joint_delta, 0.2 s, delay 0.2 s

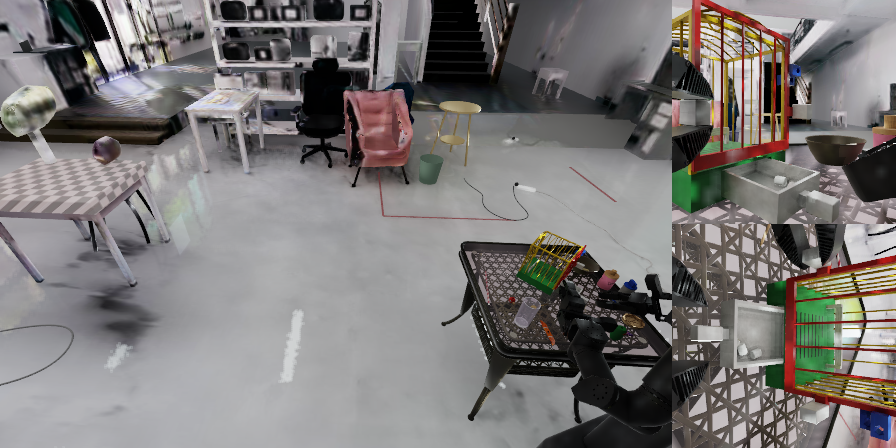R joints 28 -27 21 -139 -16 40 -12, 342 -89 53, 77 34 -53, 41 -91 1, 44. L joints 9 36 -34 -110 -70 3 12, 414 40 100, 80 -60 0, 0 0 -100, 22. Camera -163 1197 1055, 77 -23 -59, -29 -96 0

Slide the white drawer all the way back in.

R502505511528511471498501 L500500500500500500500478
